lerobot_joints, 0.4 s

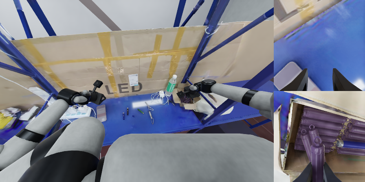R joints -34 60 -48 -93 -35 12 -59, 525 -356 103, 19 -17 -97, 96 23 15, 11. L joints 29 69 34 -137 58 53 -14, 460 307 175, 58 -28 -77, -42 -91 1, 26. Torso joints 696. Base. Camera 66 62 652, 70 1 -72, 0 -100 -1
{"right_j1.pos": -34.3, "right_j2.pos": 59.8, "right_j3.pos": -48.2, "right_j4.pos": -93.3, "right_j5.pos": -35.0, "right_j6.pos": 12.3, "right_j7.pos": -59.3, "right_grip.pos": 12, "left_j1.pos": 28.8, "left_j2.pos": 68.6, "left_j3.pos": 33.8, "left_j4.pos": -136.7, "left_j5.pos": 57.9, "left_j6.pos": 53.4, "left_j7.pos": -14.1, "left_grip.pos": 29, "t1.pos": 695.8, "forward.pos": 0.0, "left.pos": 0.0, "turn_left.pos": 0.0}

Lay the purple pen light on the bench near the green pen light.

{"right_j1.pos": -34.3, "right_j2.pos": 61.7, "right_j3.pos": -50.2, "right_j4.pos": -98.3, "right_j5.pos": -34.0, "right_j6.pos": 15.0, "right_j7.pos": -58.3, "right_grip.pos": 0, "left_j1.pos": 28.8, "left_j2.pos": 68.6, "left_j3.pos": 33.8, "left_j4.pos": -136.7, "left_j5.pos": 57.9, "left_j6.pos": 53.4, "left_j7.pos": -14.1, "left_grip.pos": 29, "t1.pos": 695.8, "forward.pos": 0.0, "left.pos": -0.1, "turn_left.pos": 0.0}
